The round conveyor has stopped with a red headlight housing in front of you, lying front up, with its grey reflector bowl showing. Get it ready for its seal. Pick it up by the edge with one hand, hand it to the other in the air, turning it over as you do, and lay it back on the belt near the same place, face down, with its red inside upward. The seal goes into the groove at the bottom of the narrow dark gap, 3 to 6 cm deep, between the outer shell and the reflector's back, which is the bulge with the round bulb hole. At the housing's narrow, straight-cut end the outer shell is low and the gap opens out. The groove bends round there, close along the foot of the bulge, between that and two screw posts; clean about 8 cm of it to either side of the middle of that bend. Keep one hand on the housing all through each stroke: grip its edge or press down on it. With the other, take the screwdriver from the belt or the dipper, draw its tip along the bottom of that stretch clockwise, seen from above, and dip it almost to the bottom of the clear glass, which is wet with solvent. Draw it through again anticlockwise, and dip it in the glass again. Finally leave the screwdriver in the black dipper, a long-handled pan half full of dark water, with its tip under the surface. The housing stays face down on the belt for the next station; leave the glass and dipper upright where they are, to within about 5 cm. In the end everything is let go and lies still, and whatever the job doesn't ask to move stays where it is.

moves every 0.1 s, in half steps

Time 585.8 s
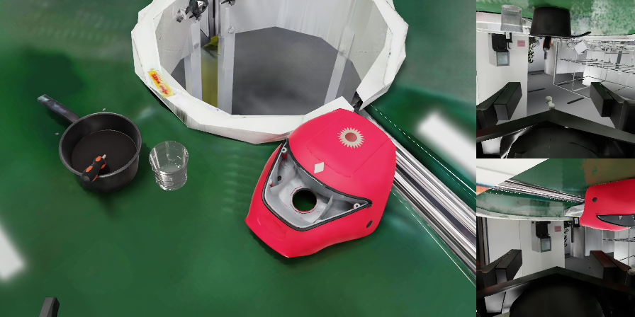C555 R586677289521525595403497522083 L431678308508516598400506507084

R503470508494504513460
R504440516485508526460
R504410534483510537460
R503400550481512541460
R498406573477514541463
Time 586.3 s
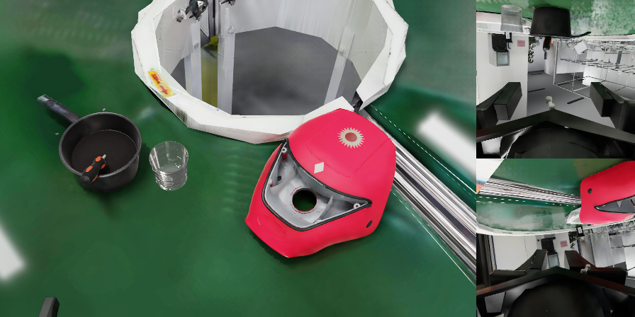C555 R586665294519540590406482528011 L431678308508516598400506507084

R492412590475514542479
R484432593476512533500
R483448585481510525500
R480462577482508518500
R489472552489506511500
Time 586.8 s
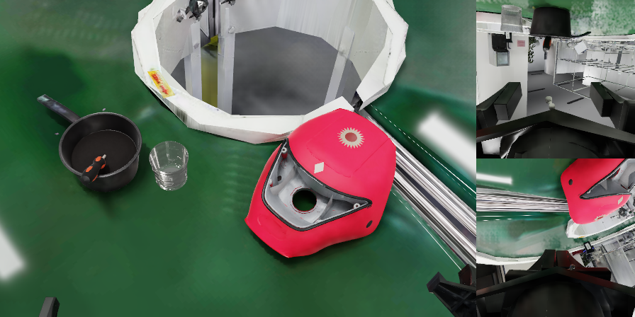C555 R582654313513558581413467538000 L431678308508516598400506507084

R483478551491504509500
R473482556489502508500
R467478567487504510500
R478478547493504505500
R474482544495504505500
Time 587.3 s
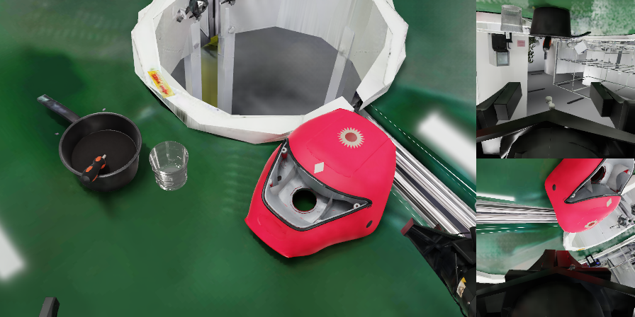C555 R575653325509566574416465542000 L431678308508516598400506507084

R466486547492502503500
R459488556490502503500
R473484538
R470488534496504501500
R463490537496504501500
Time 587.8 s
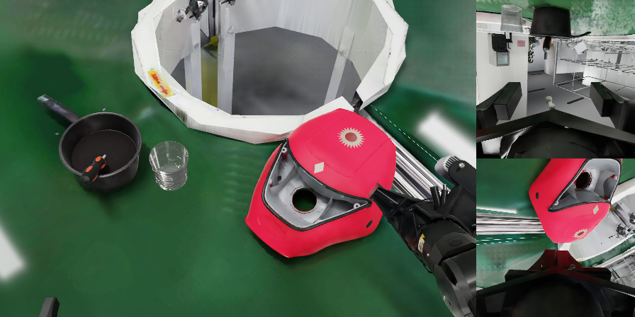C555 R565656337506573569418465545000 L431678308508516598400506507084

R456490546494504501500
R470486530
R469488526498504500500
R465490527498506498500
R454492534496506499500
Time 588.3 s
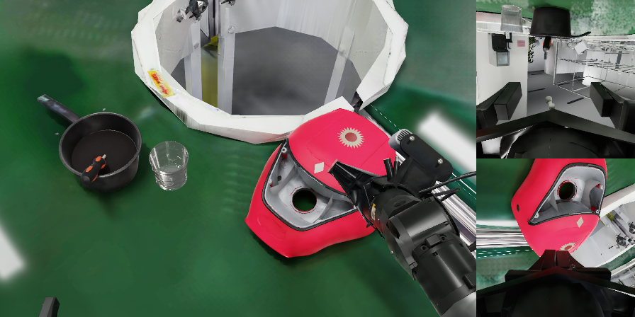C555 R554662346505577563419466548000 L431678308508516598400506507084

R471484522
R470486518500504498500
R466486519500506498500
R455490524500506498500
R471482512501506496500
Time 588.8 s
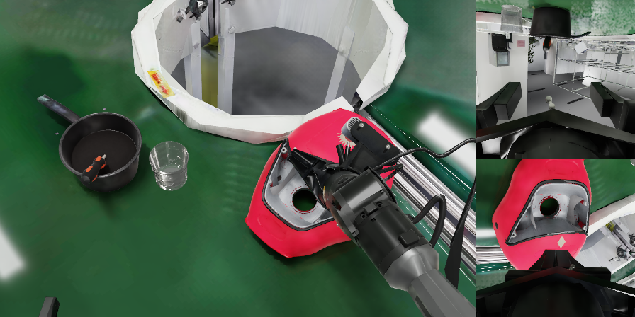C555 R541669354504581558420468550000 L431678308508516598400506507084

R473484510501506496500
R471488510501506496500
R467492512501506496500
R479482507503506496500
R494482499506506497500
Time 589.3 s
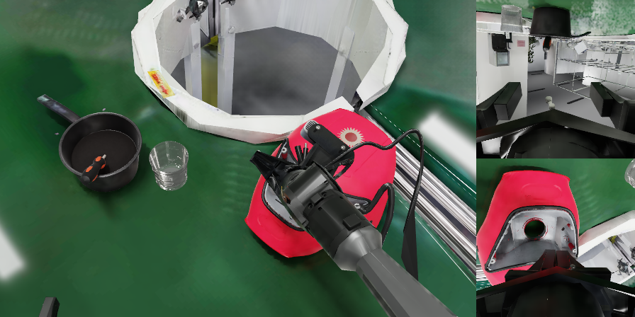C555 R530679357505584554420471552000 L431678308508516598400506507084

R509478495508506497500
R514478496510506497500
R515478494509504495500
R515474494509504495500
R515468494509502495500
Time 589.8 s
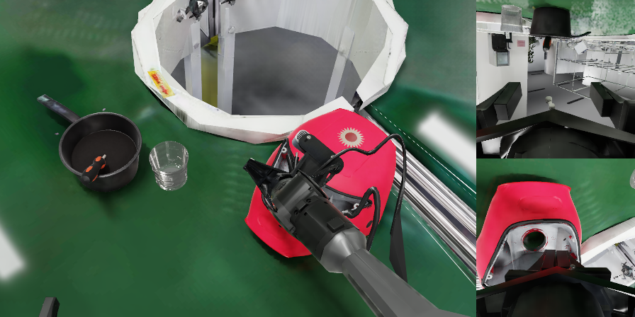C555 R528685358506584553421471554000 L431678308508516598400506507084

R517464494510502497500
R517462494510502497500
R517462494510502497500
R517462494507504495500
R517456494507502495500
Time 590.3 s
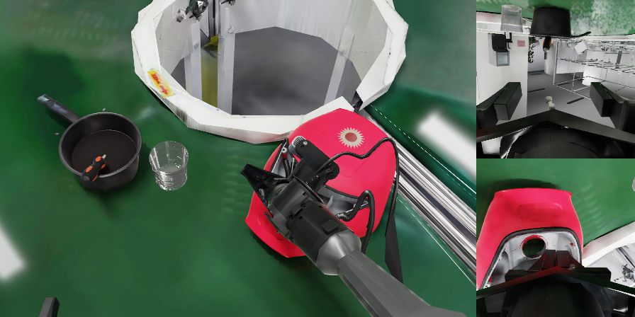C555 R528689358505585553421471554000 L431678308508516598400506507084

R519450493509502495500
R521444493509502495500
R521442493510502497500
R521444493510502497500
R521444493509502495500
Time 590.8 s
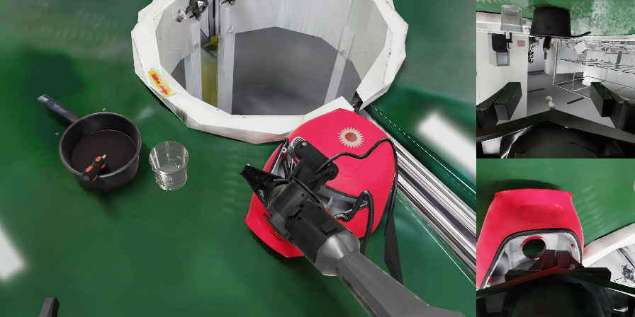C555 R528688358506584554420471553000 L431678308508516598400506507084

R519448493508504497500
R515458494506504497500
R509476495
R504490499
hold
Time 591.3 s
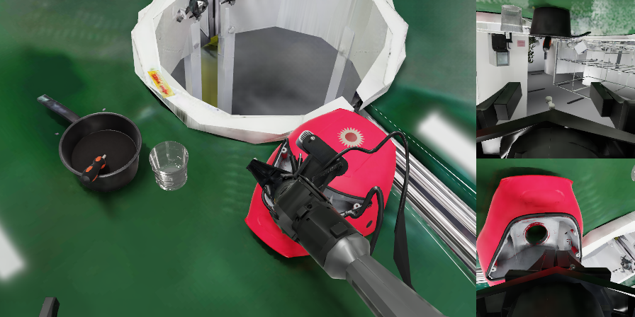C555 R530682357508582556421471554000 L431678308508516598400506507084

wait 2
R510518517
R525536533
R536552546498498500500
R543564549
R545552547
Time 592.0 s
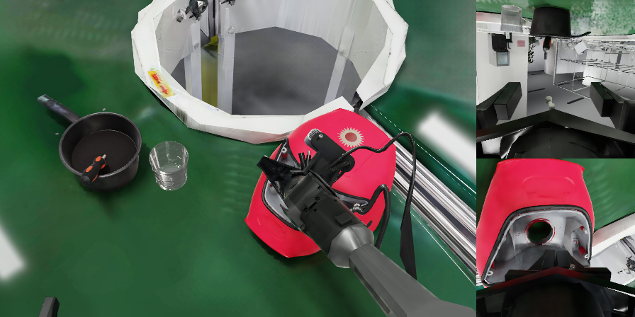C555 R536689363509583556421472554000 L431678308508516598400506507084

R540536545
R538512543
R534492544
R534480544
R536478542
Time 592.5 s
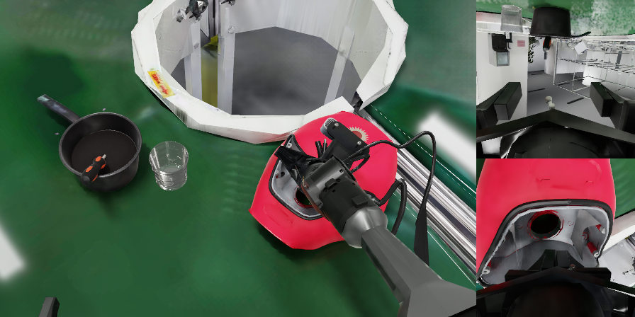C555 R543691371508583555420473554000 L431678308508516598400506507084

R538478543
R538478543
R540480545
R540484543
R538486541
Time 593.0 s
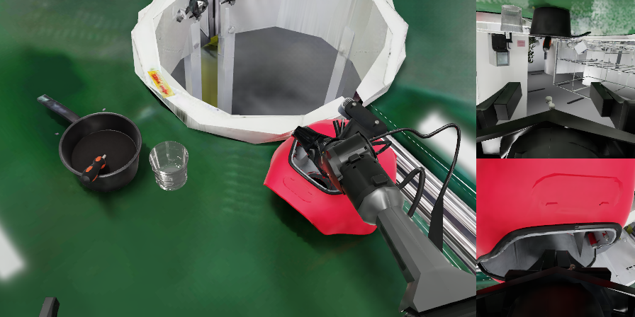C555 R550688378508584554420473554000 L431678308508516598400506507084

R538490545
R537450537
R534410528506502501500
R557388503505506505536
R578382480503510510536
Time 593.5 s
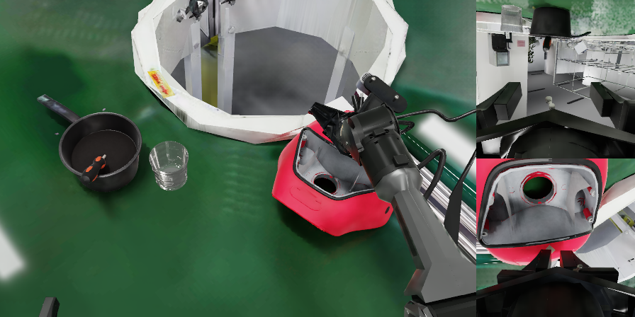C555 R557677382509585552421474556020 L431678308508516598400506507084

R586414462500512512525
R579438459500512512506
R571456458502512514500
R546474470502508512500
R546478468502508512500
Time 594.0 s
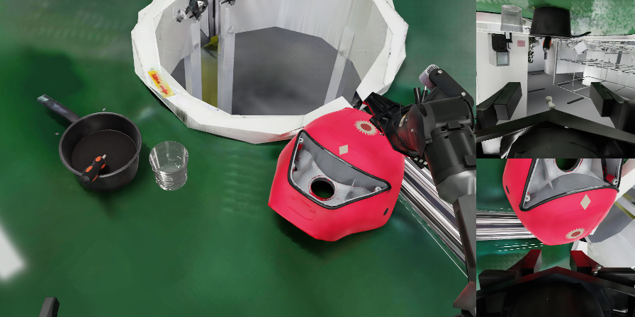C555 R573666373510586550429471564035 L431678308508516598400506507084

R549478461502508512500
R558476452500510514500
R544480466502508512500
R541482462502508512500
R542484454502508514500
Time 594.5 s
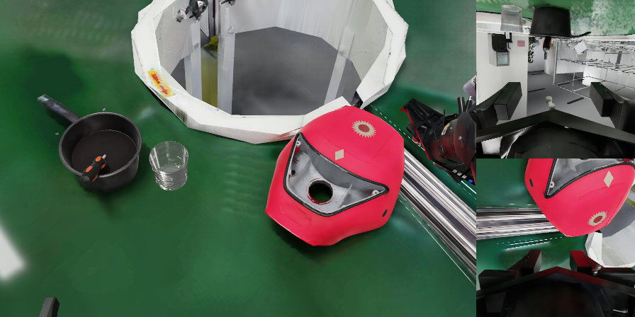C555 R584662364510587548435469569035 L431678308508516598400506507084

R547484447500510514500
R537488459502508512500
R528492464502506512500
R518498469502504512500
R516500472502504512500
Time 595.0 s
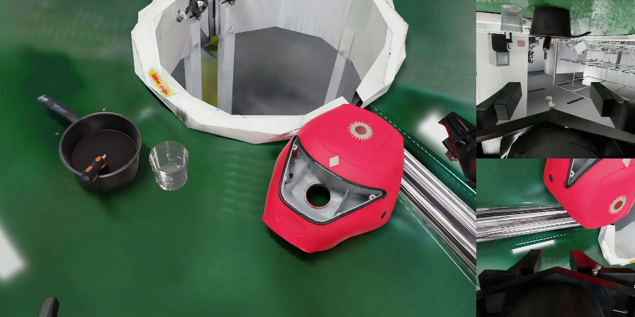C555 R593658354509588547440467573035 L431678308508516598400506507084

R513500476502504512500
R510502483502504512500
R507504489502504512500
R503506492501502510500
R501506494501502510500
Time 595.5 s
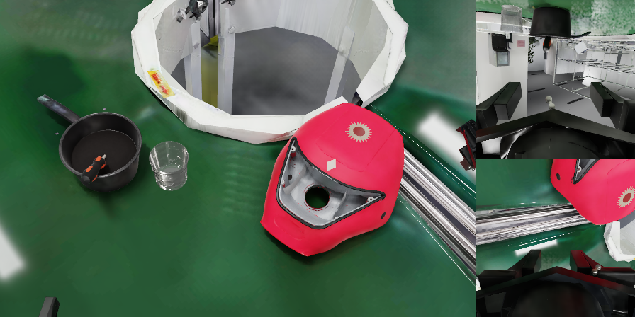C555 R596657350509588547444466575035 L431678308508516598400506507084

R501506494503502510500
R503506494503502510500
R500508498501500510500
R497508504503500510500
R493510509503500508500
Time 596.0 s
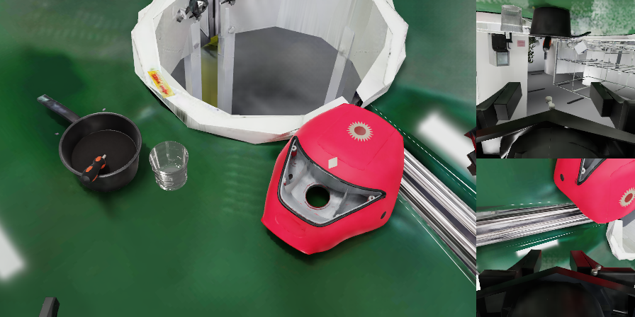C555 R598656347508588547445465576035 L431678308508516598400506507084

R493510509503500508500
R493508511503500508500
R493508511503500508500
R495508511503500506500
R497508508
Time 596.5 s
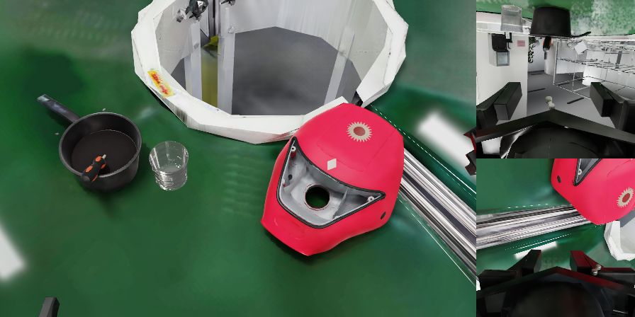C555 R597657347506588548446463575035 L431678308508516598400506507084

R499506506
R501506504
R501504504
hold
hold
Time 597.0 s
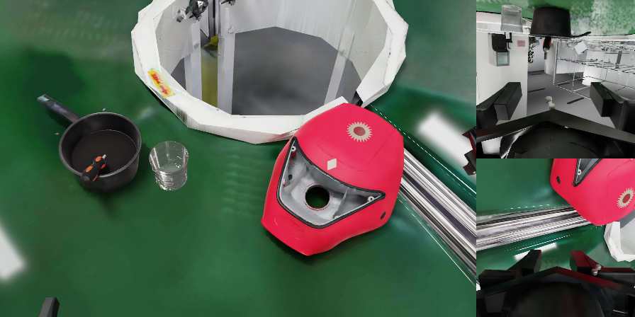C555 R597658348506588548446463575035 L431678308508516598400506507084

hold
hold
hold
R475510511500494498465
R450522521499488494465
R437528527499486494479
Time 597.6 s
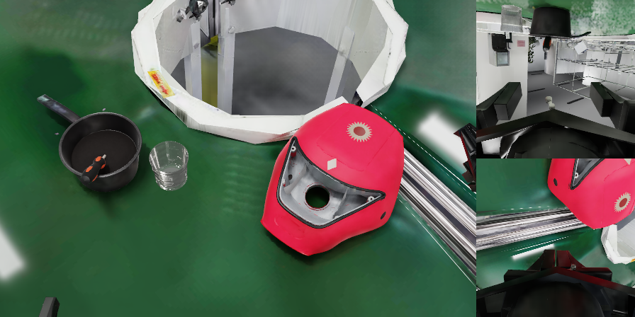C555 R593659350505587548443463573001 L431678308508516598400506507084

R427536524497484492500
R426540522497484490500
R424540520497484490500
R423538516499484490500
R421538514499482490500
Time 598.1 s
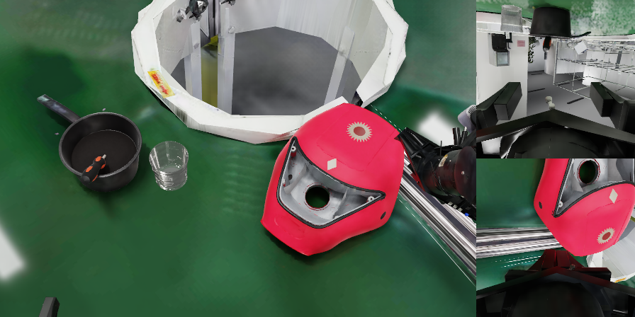C555 R577667355503588547433467566000 L431678308508516598400506507084

R421536513500482488500
R420534509500482488500
R420534505500482488500
R422532502501480490500
R430542505503482490500
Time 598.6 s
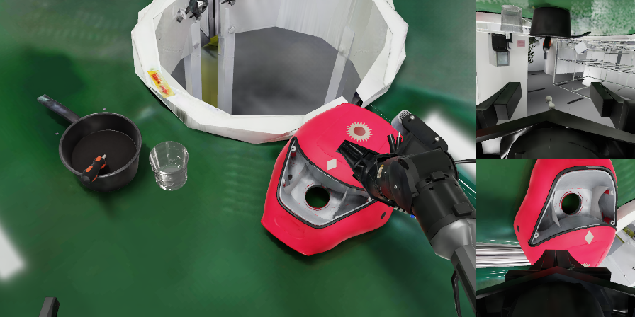C555 R559674357501588548422471555000 L431678308508516598400506507084

R439552508503484490500
R453550508503488492500
R476558515501492494500
R495566521501496496500
R504550518
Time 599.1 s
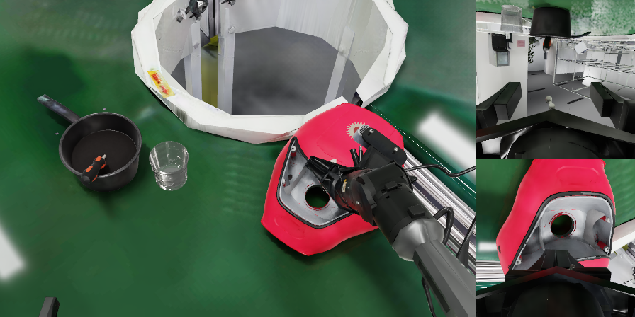C555 R551687360500588548418473550000 L431678308508516598400506507084

R510544515
R518540516
R522544517
R522546515
R524528499
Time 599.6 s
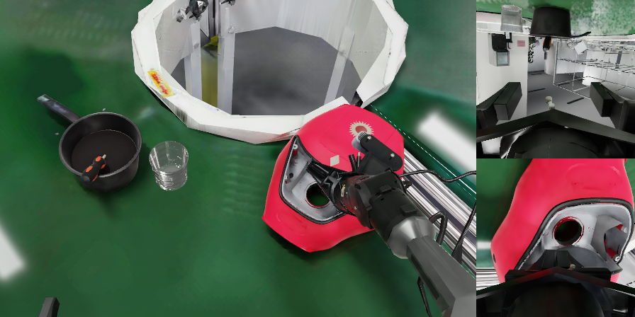C555 R553694364500586550418471549000 L431678308508516598400506507084

R526528480
R528530464495500495500
R535530457493500495500
R540526454493502493500
R541514456495502495500
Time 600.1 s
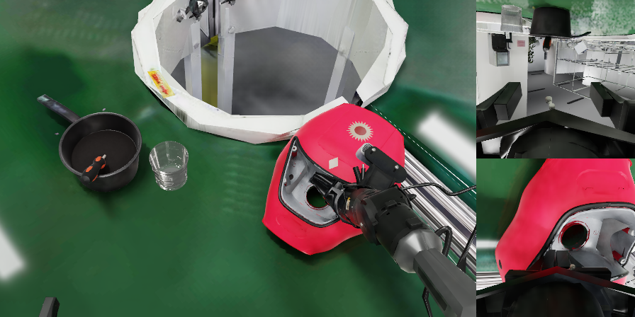C555 R555696361498585552418469548000 L431678308508516598400506507084

R546512454493504493500
R550512451491502493500
R524512467489502493500
R500512482489500493500
R485510492489502493500
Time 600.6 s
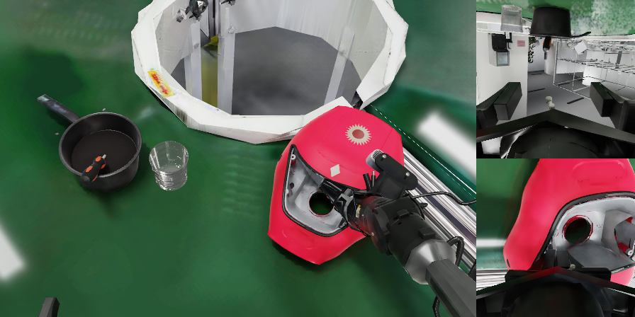C555 R558696358499585552418469548000 L431678308508516598400506507084

R475508497491502493500
R474502501493500495500
R482498498496500497500
R484492502
R484492502
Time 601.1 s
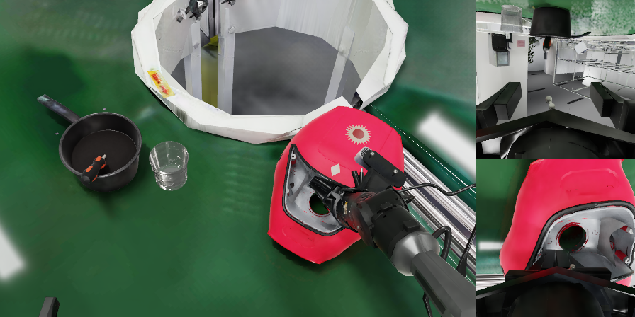C555 R554697359501587549418472550000 L431678308508516598400506507084

R482492504
R480490505
R480490505
R484488502
R492488501
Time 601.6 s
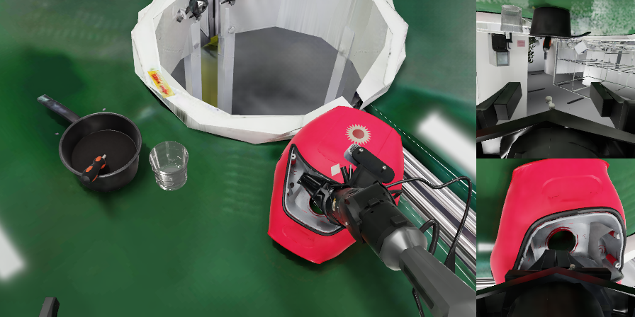C555 R550697360500587549418472550000 L431678308508516598400506507084

R498488498
R500490498
R500488498
R500488498
R499488496
R500490498
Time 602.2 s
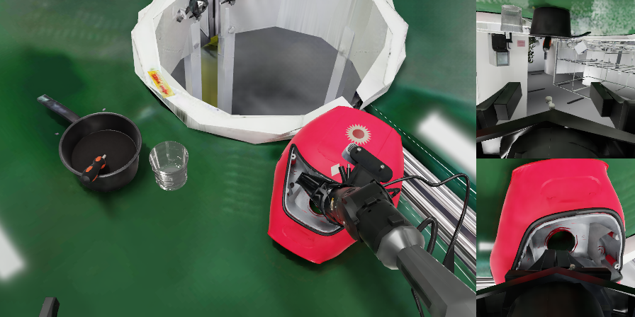C555 R550697360501588548418473550000 L431678308508516598400506507084

R500490498
R500490500
R500492500
R500494500
hold
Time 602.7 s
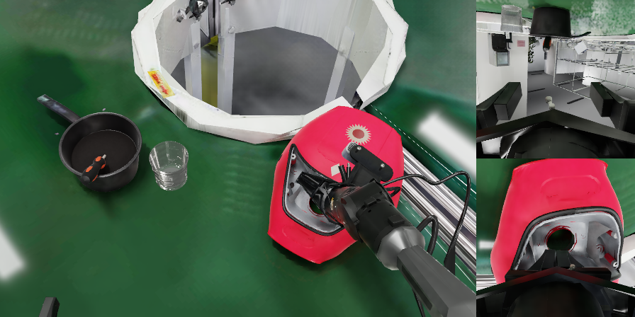C555 R550696360502587549417473550000 L431678308508516598400506507084

hold
hold
hold
L503458510493502505460
L505418522485502510460
L514380543481506513460
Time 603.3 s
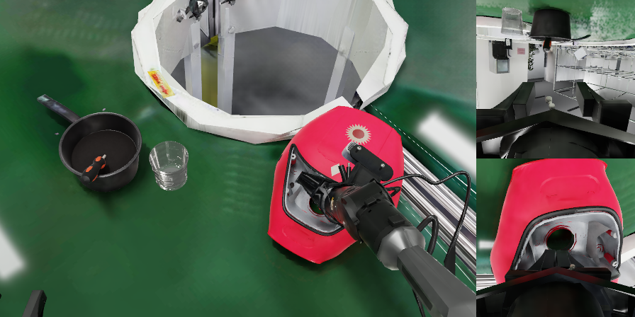C555 R550696360501587549417473550000 L431673310508523597400505507043

L520366560482508515460
L531378579480510513464
L538390590479512509482
L544414587480514503500
L545434579484512500500
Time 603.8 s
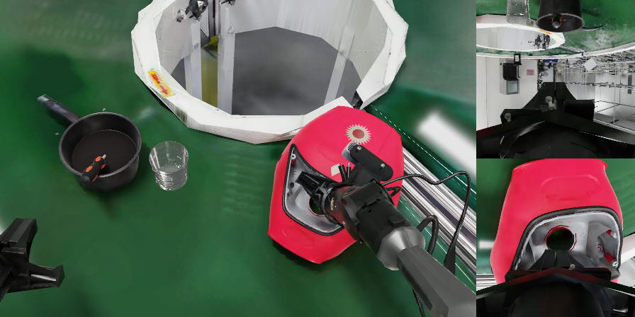C555 R550696360501587549417473550000 L438652326513540591401500515000

L542446571488512498500
L531458548492508497500
L535460548494510497500
L542464555491510493500
L551458562493512491500
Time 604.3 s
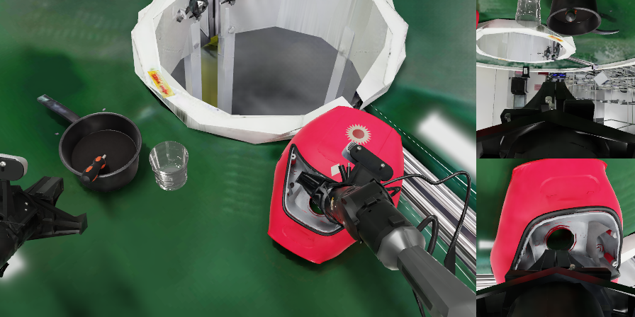C555 R550696360501587549417473550000 L445649340519550584402503520000

L542462545497510492500
L546466542497510492500
L553466547495512491500
L560466555494514489500
L547466538497510490500
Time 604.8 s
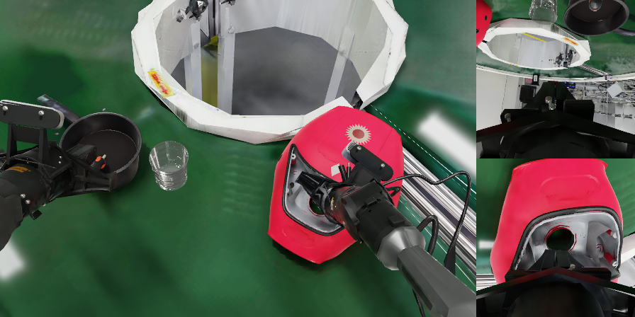C555 R550696360501587549417473550000 L454648352526556578404508526000

L551468536498512488500
L556468539496512486500
L565468548496514486500
L553466531498512488500
L554468527500512488500
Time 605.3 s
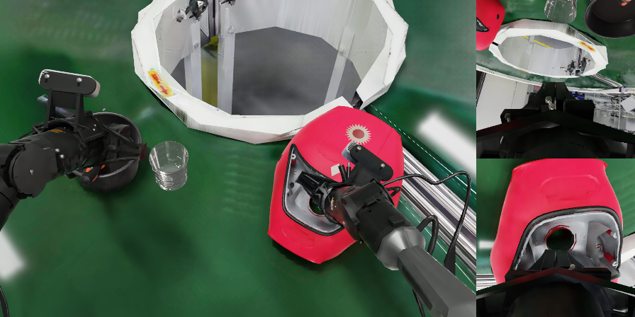C555 R550696360501587549417473550000 L464651363534561572406515531000

L559468531500514486500
L569468537498516484500
L554462523500514486500
L557462521500514486500
L563464522500516484500
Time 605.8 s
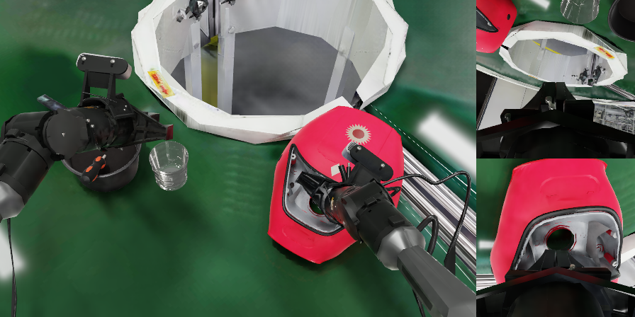C555 R550696360501587549417473550000 L474656374542564565410522537000

L572466529500516482500
L558460512502514484500
L560458510502514484500
L566458511502516482500
L575460518501518480500
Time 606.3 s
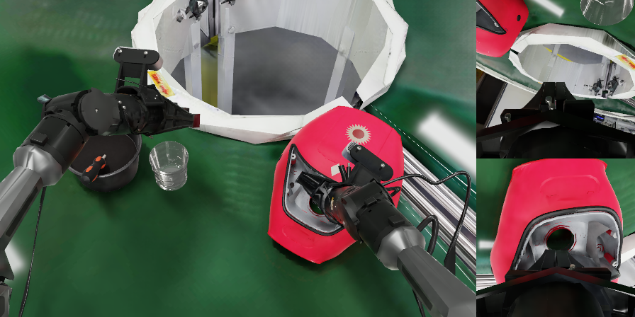C555 R550696360501587549417473550000 L485664383550565557414530541000

L559452506504516483500
L561452502504516481500
L567452503503518479500
L578454508503520477500
L564444496503518479500
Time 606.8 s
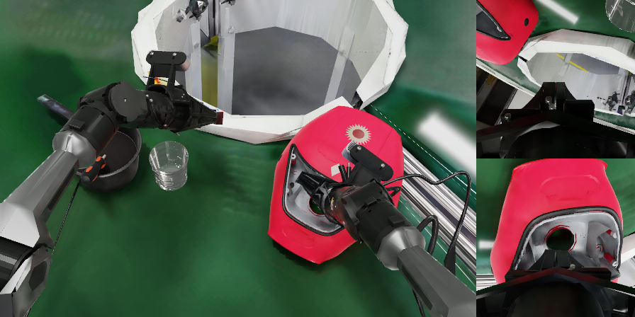C555 R550696360501587549417473550000 L495675391558565550419537545000

L564444494503518479500
L570444495503520477500
L578446498505522475500
L565436487505518479500
L563436488505516479500
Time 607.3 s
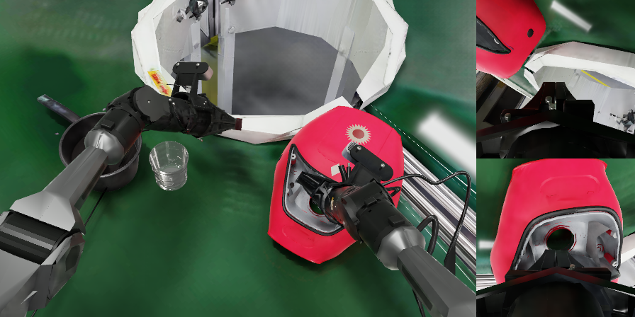C555 R550696360501587549417473550000 L505686396564564543424544549000

L567436491507516479500
L572438493507516479500
L561428488508516481500
L554420485510514483500
L548410484510512483500
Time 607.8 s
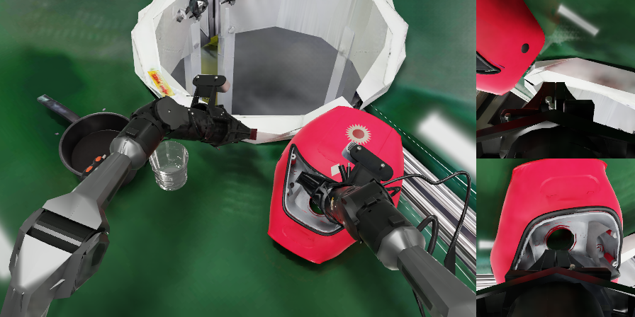C555 R550696360501587549417473550000 L513698399567563539427547550000

L546406484512510482500
L545400486512508482500
L541394489512508482500
L537386489514508482500
L533382488512508482500
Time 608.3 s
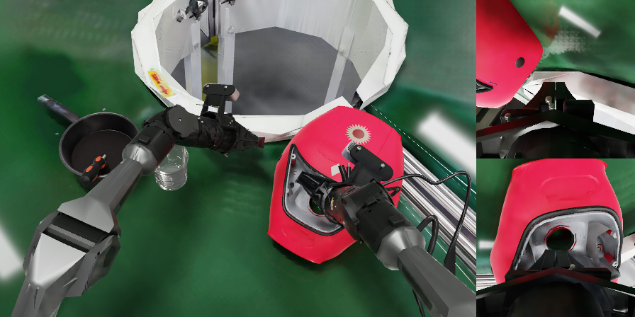C555 R550696360501587549417473550000 L517704399568563537428547551000

L533382488512506482500
L533380488512506482500
L535380487512506482500
L530376486512508482500
L526370486512506482500
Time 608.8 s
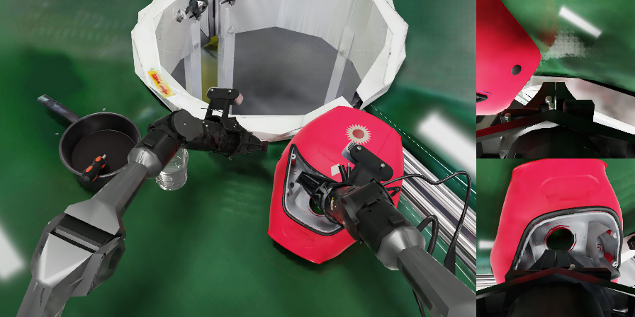C555 R550696360501587549417473550000 L519707400568563537428547552000

L524366487512506482500
L524364485512506482500
L524364485512506482500
L524366485512506482500
L520374485512506484500
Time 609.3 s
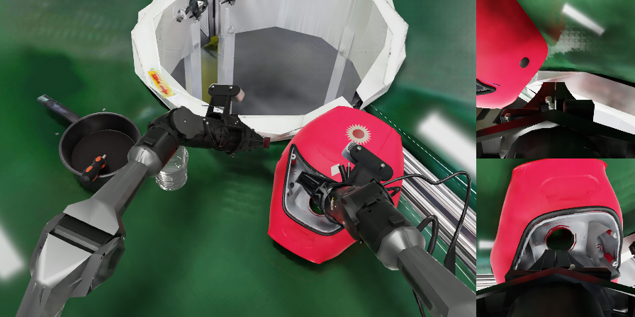C555 R550696360501587549417473550000 L520702399570560538430549553000

L515392488511506489500
L507424493507504493500
L501458496
L500488498
hold
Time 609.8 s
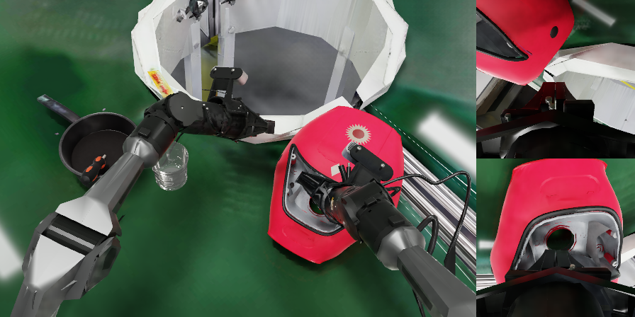C555 R550696360501587549417473550000 L522690398574555538434550556000

L498506502
L498504500
L498504500
L498504502
L498504500
L498504500
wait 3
L504524499
L510546499500500498500
L512562498
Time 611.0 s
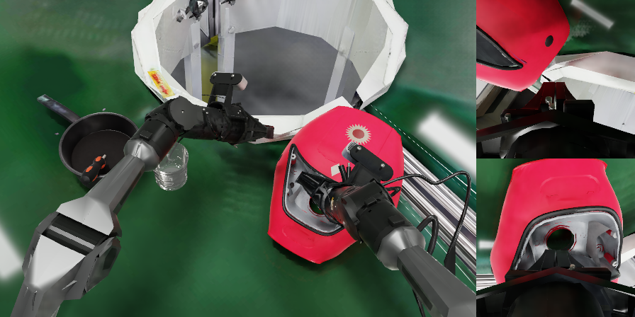C555 R550696360501587549417473550000 L522695398574556538433550555000

L516568498
L517566494
L517562492
L522540485
L525524478
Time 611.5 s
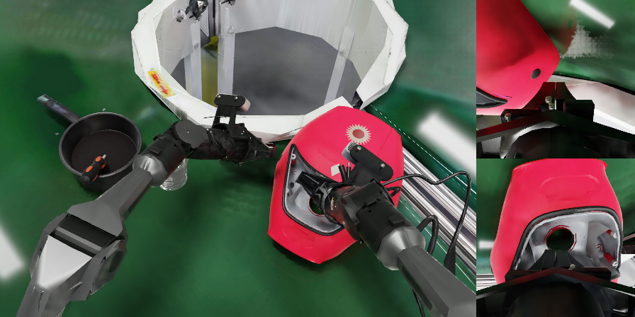C555 R550696360501587549417473550000 L525706396574556539433550555000

L529510474
L531500472
L531490472
L536490467
L543488460
